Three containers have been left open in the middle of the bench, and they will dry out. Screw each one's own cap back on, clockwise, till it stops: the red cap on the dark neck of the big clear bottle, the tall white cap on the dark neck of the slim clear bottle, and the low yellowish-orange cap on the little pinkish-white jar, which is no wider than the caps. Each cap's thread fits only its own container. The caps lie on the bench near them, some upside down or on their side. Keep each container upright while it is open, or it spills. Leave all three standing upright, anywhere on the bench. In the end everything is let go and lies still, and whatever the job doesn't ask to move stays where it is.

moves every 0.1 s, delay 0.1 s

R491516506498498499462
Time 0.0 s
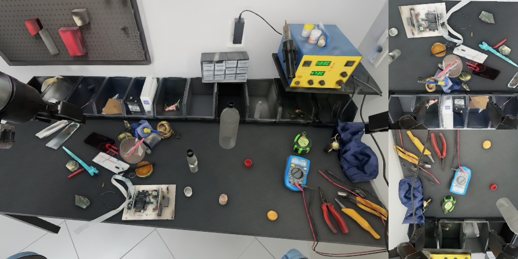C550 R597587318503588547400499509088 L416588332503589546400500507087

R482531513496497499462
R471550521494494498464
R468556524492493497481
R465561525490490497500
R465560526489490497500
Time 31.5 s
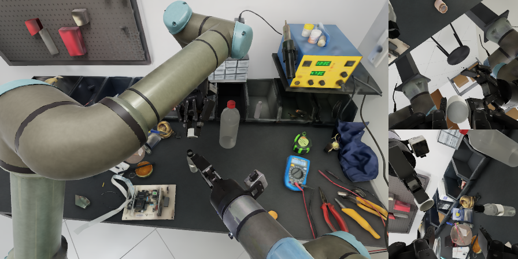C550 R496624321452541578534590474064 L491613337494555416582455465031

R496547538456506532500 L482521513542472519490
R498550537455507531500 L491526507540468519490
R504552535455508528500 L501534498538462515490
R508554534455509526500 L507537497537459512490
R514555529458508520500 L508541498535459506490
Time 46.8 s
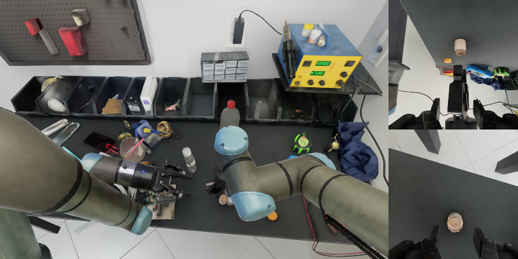C550 R517671316500600500402500482050 L490650315595531493508500600050

R500536500
R500528500
R500518499
R501514499
R501507499500500500490
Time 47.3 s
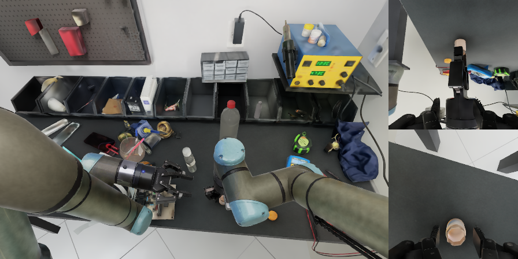C550 R517683317500600500402500482050 L490650315595531493508500600050

R500504499500500500490
R500501499500500500460
R500501500500500500460
R501501500500500500461
R501501499499500500471
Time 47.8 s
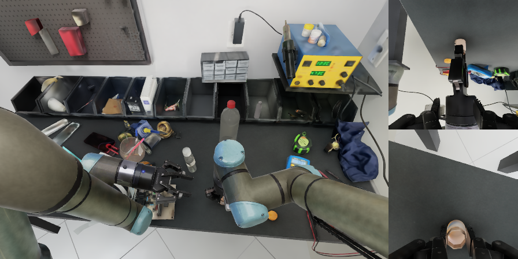C550 R517685317500600500402500481029 L490650315595531493508500600050

R501501499499500500471
R501501499499501500471
hold
hold
hold
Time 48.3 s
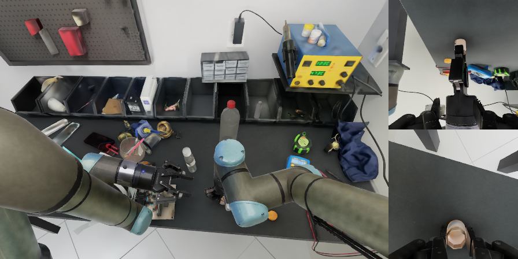C550 R517685317500600500402500482029 L490650315595531493508500600050

hold
R501485499500502500490 L506505500
R501470499500503500490 L511510499
R505450499500509500490 L520514499
R509444498500514500490 L525515498
R506442494501517500490 L529508498
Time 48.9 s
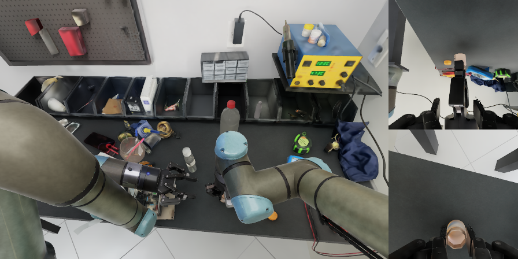C550 R518673316500600499401500489029 L495654314595531493508500600050

R498445492501515500490 L529502497
R492462491500511500490 L523498497
R491476493500507500490 L518500498
R495493496500503500490 L509500499
R497496499 L505500500
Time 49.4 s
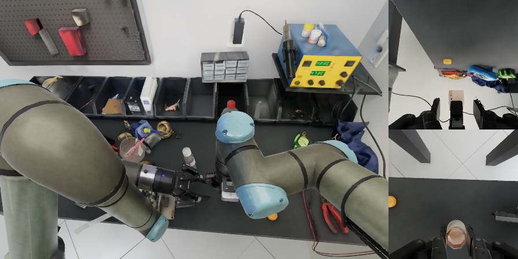C550 R517656313500600499400500507029 L505655313595531493508500600050

hold
hold
L516505499
L531510497
L535512496
L526510497
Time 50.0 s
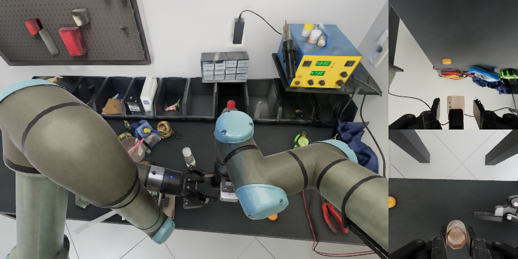C550 R516655312500600500400500508029 L512657313595531493508500600050

L516506499
L513504499
L507502500500500501490
L504501499500500501490
L501500500500500500460
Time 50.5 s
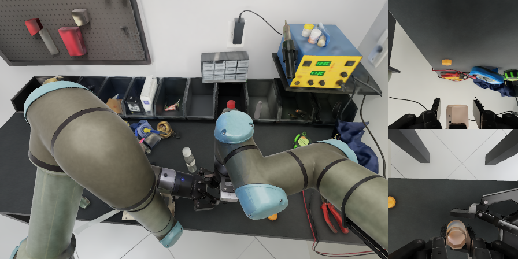C550 R516655312500600500400500508029 L519660313595531493508500600045

L500499499500500499460
L500500500500500500462
L500500500500500500470
L500500500500500500470
L500500500500499500470
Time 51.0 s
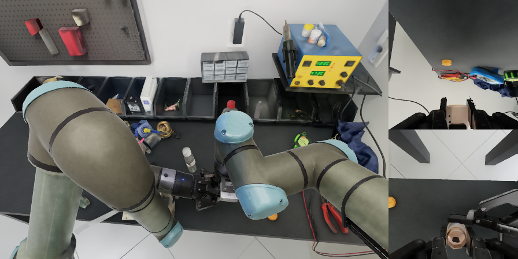C550 R516655312500600500400500508029 L519660312595531493508500600030

hold
hold
hold
hold
R500499500500500500521
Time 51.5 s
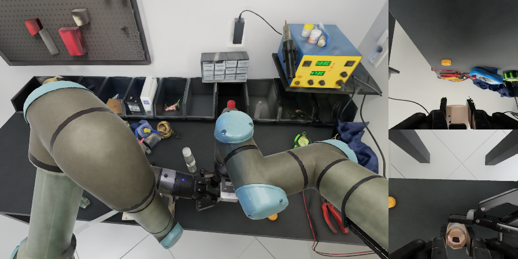C550 R516655312500600500400500508029 L519660312595531493507500600030

R500499500500500500521
R500499500500500500521
R501501499500500500513
R501483499500501500500
R501465499500502500500
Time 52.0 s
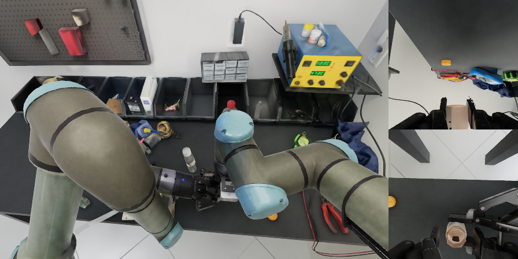C550 R516654312500600500400500508050 L519660312595531493507500600030

R521474495500508500500
R541500489500513500500
R556530485500519500500
R554539486500520500500
R553546486500521500500
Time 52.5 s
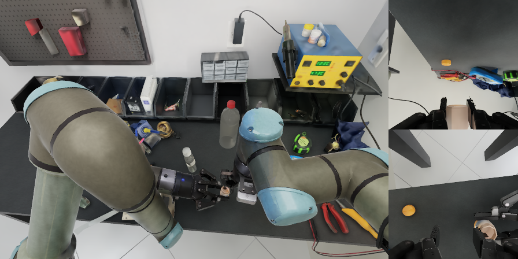C550 R531652309500600500403500525050 L519660312595531493507500600030

R553545486500521500500
R553539487500519500500
R554534489500517500500
R541527492500512500500
R529524494500509500500
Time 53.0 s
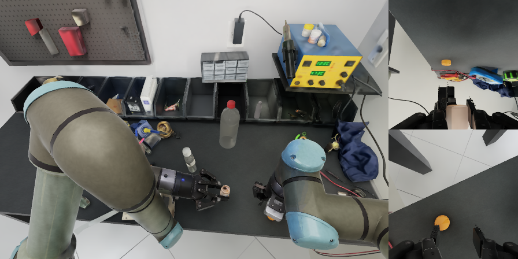C550 R555670304500600500415500552050 L519660312595531493507500600030

R511513498500504500500
R505506499
hold
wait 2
R500516500
R500532500
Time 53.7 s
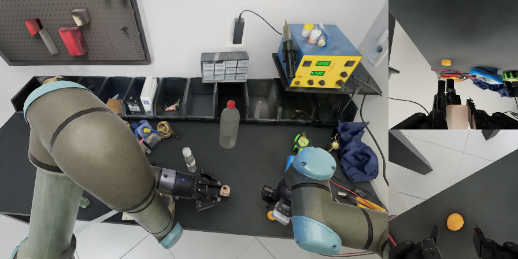C550 R560675303500600500418500557050 L519660312595531493507500600030

R500537499
R500529499
R500518500
R500513499
R500506500499499500490
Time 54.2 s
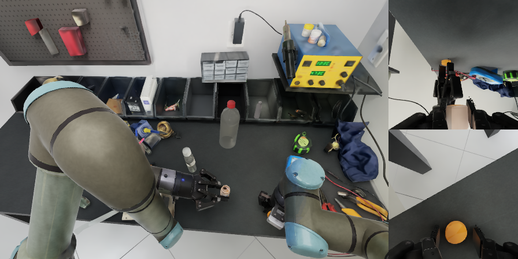C550 R560687304500600500418500557050 L519660312595531493507500600030

R500503499499499500490
R500501500500500500460
R499501500500500500460
R499501500500500500462
R500500500500500500468
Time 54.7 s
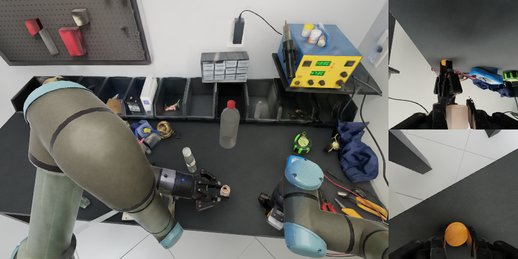C550 R560689303500600500418501557032 L519660312595531493507500600030

R500500500500500501468
R500500500500500501468
hold
hold
hold
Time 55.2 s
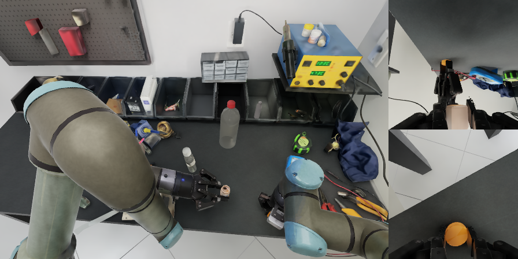C550 R560689303500600500417500556032 L519660312595531493507500600030

R498481500500502500490
R496463501
R483445511501505500490
R471444517501507500490
R457444522501510500490
R453447521500510500490
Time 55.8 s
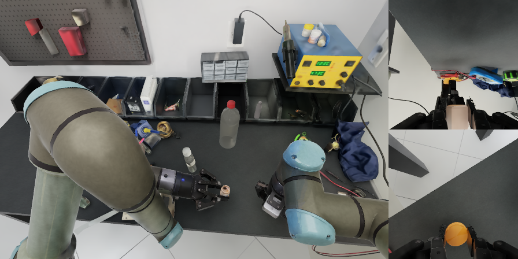C550 R553670307500600500421500562032 L519660312595531493507500600030

R450449519500510500490
R449449516500510500490
R450452512500509500490
R452454510500508500490
R462469507500506500490
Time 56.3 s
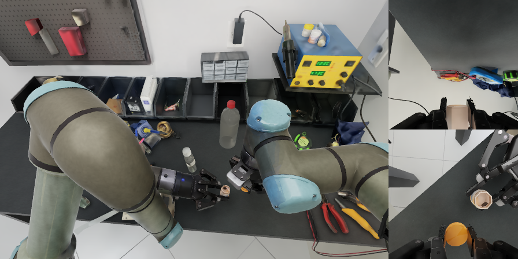C550 R530647314500600500432500573032 L519660312595531493507500600030

R470482505500504500490
R484495502
R493498501
hold
hold
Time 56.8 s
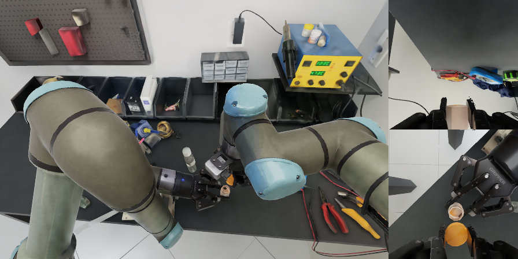C550 R520641316500600499435500576032 L519660312595531493507500600030

hold
R495505496
R489511492
R488516491
R491518493
R496516497
R498515498
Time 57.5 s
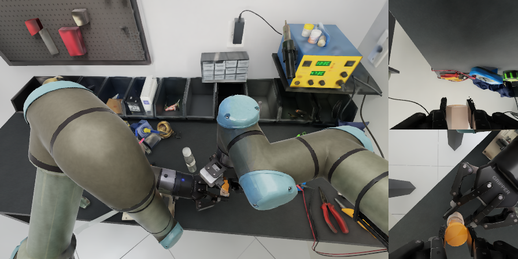C550 R517646313500600500435500576032 L519660312595531493507500600030

R500511500
R500509499
R500504500
R500502500
hold
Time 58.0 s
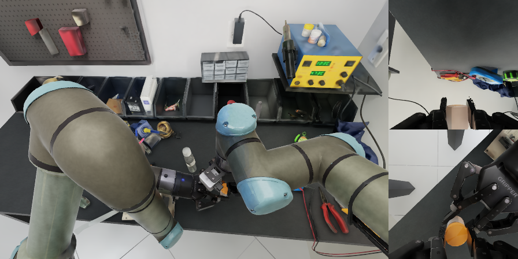C550 R517650313500600500435500576032 L519660312595531493507500600030

hold
R500501500
R500502500
R500503500
R500502500
R500502500
R500502500
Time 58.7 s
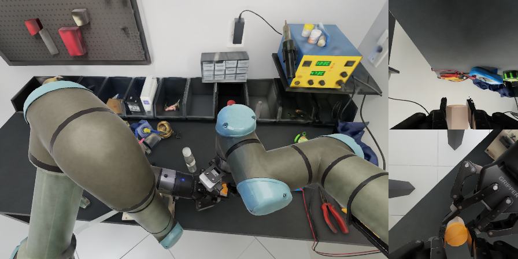C550 R517651313500600499435500576032 L519660312595531493507500600030

R500503500
R500502500
R500502500
R500502500
R500503500
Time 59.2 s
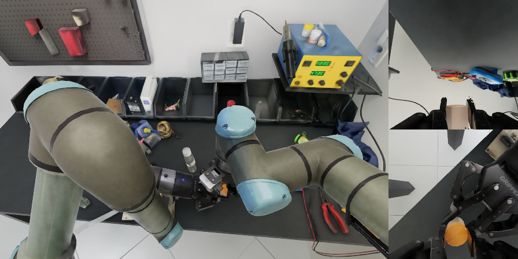C550 R517652313500600500435500576032 L519660312595531493507500600030

R500500500
hold
hold
hold
hold
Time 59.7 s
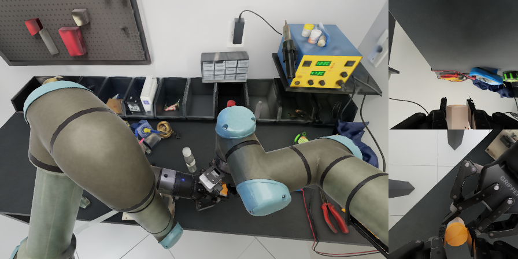C550 R517652313500600500435500576032 L519660313595532493507500600030

R500500500500505500490
R500501500500510500490
R500502499500518500490
R500502499500521500490
R500502499500524500490
R500501499500523500490
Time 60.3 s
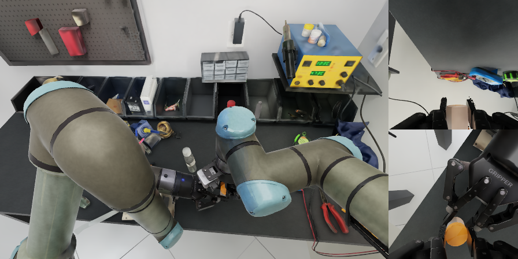C550 R517652313500600500453500588032 L519660312595532493507500600030

R500501499500523500490
R500501499499523500490
R500501499499523500490
R500501499499524500490
R500502499500524500490
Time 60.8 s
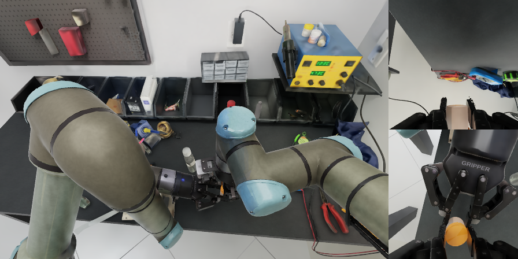C550 R517652313500600500488500599032 L519660312595532493507500600030

R500502499500524500490
R500502499500523500490
R500501499499523500490
R500501499499523500490
R500501499499524500490
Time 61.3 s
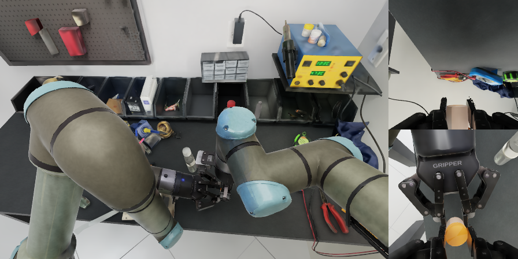C550 R517652313500600500525500597032 L519660312595532493507500600030

R500501499500524500490
R500501499500524500490
R500502499500523500490
R500502499499523500490
R500502499499523500490
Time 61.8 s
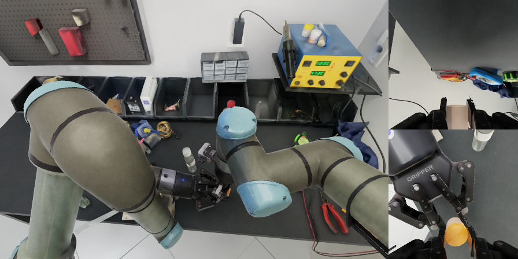C550 R516652313500600500558500581032 L519660312595532493507500600030

R501501499499523500490
R501501499499524500490
R500500500500500500490
R500500500500500500490
R500499500500496500490
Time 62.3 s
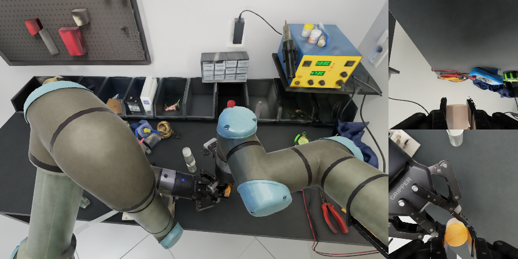C550 R516653313500600500576500565032 L519660312595532493507500600030

R500498499500506500490
R500497499
R500498499
hold
hold
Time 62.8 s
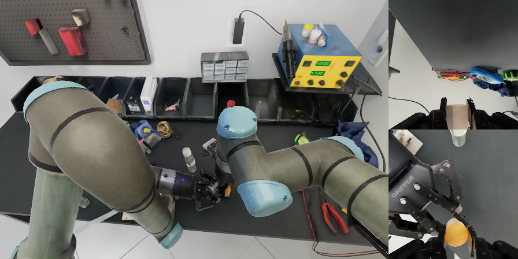C550 R516652312500600500577500564032 L519660312595531493507500600030

hold
R500497500500497500490
R500496500500493500490
R500496500500494500490
R500497500 L500502501
R500498501 L500502501
R500498501 L500503501
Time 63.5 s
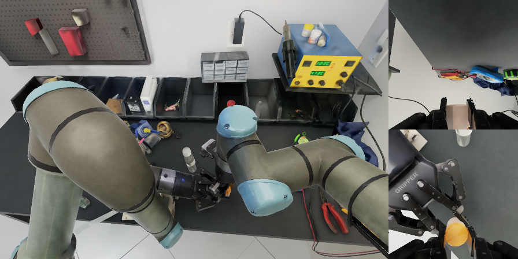C550 R517652312500600499573500568032 L519659312595531493507500600030

R499498501 L499503501
R499498501 L499503501
L499503501
L499503501
R499499501500505500490 L499503501
R499500501500509500490 L499503501
R499501501500513500490 L499503501
R499502501501511501490 L499503501
R499502501501515501490 L499503501
R500500500500500500490 L500502501
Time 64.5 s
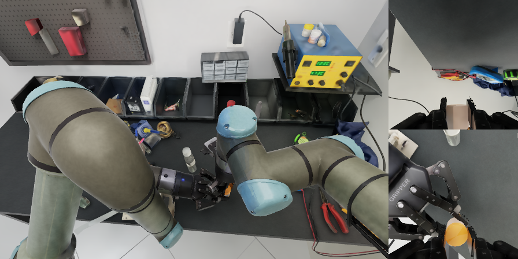C550 R517652312500600500582500557032 L519659312595531493507500600030

R500500500500500500490
R500500500500496500490
R500501500500503500490
hold
hold
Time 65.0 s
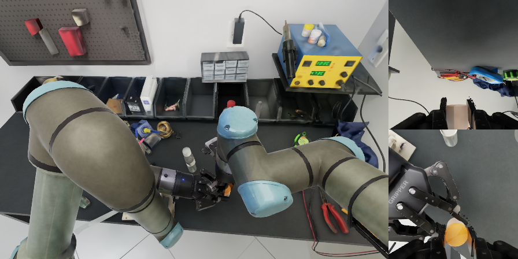C550 R517652312500600500583500556032 L519659312595531493507500600030

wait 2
L499501500500500500520
L499501500500500500520
L499501500500500500520
L500500500500500500512
L483495502
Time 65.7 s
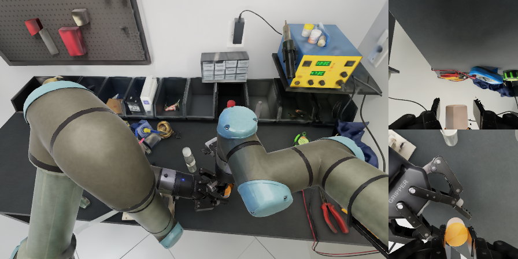C550 R517652312500600500583500556032 L519660312595531493507500600050

L466489503
R500519500 L445486501
R500539500 L439488497
R500564499 L441486499
R500572500 L449483503
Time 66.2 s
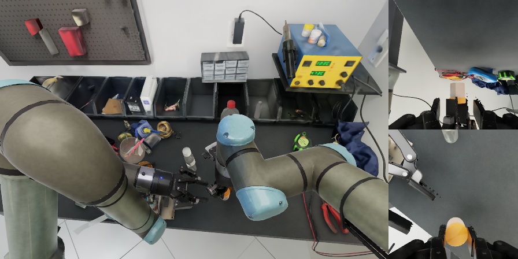C550 R517661312500600500583500556032 L500656312595531493507500600050

R500560499 L472483507
R500540499 L490486508
R500519499 L502492506
R500513499 L501496503
R500505500
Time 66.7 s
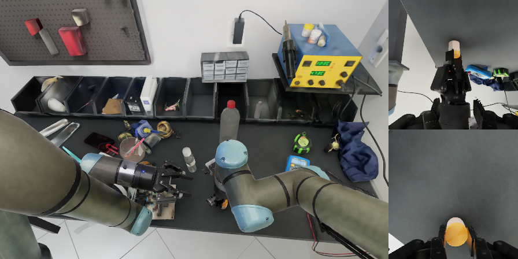C550 R516681312500600500583500556032 L490650315595531493507500600050

R501503500
R501501499
hold
R500501499500500500518
R500500499500500500518
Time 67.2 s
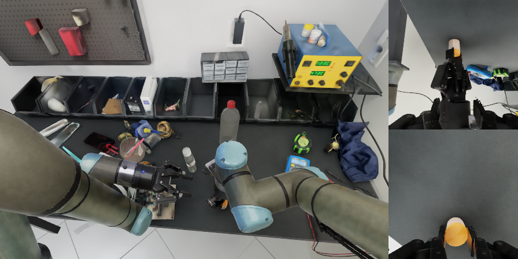C550 R516682313500600500583500556032 L490650315595531493507500600050

R500500499500500500518
R501500499500500500511
R500485500
R500470500
R500451501
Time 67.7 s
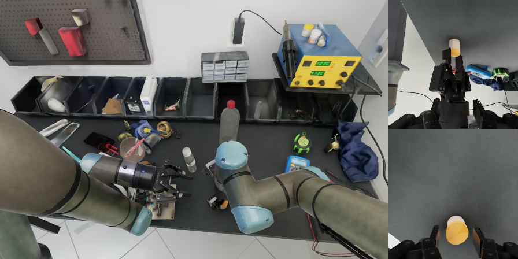C550 R517679312500600500583500556050 L490650315595531493507500600050

R501446499
R500456500
R500473501
R500490502
R500495501
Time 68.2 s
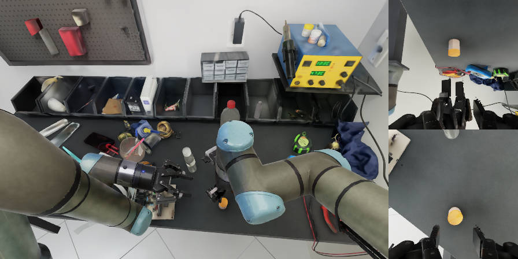C550 R517662312500600500583500556050 L490650315595531493507500600050

hold
hold
hold
hold
hold
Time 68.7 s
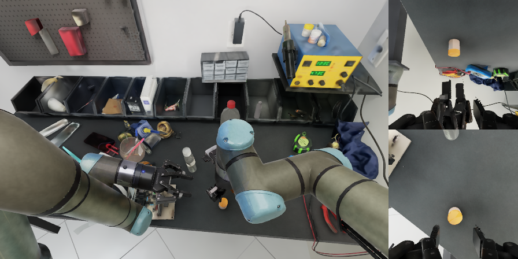C550 R517661312500600500583500556050 L490650315595531493507500600050

hold
hold
hold
hold
hold
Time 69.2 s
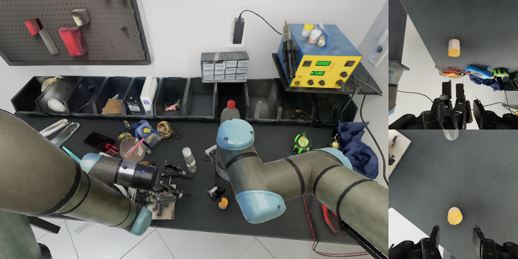C550 R517661312500600500583500556050 L490650315595531493507500600050

hold
hold
hold
hold
hold
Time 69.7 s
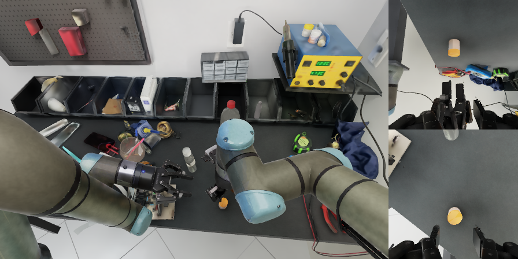C550 R517661312500600500583500556050 L490650315595531493507500600050

done
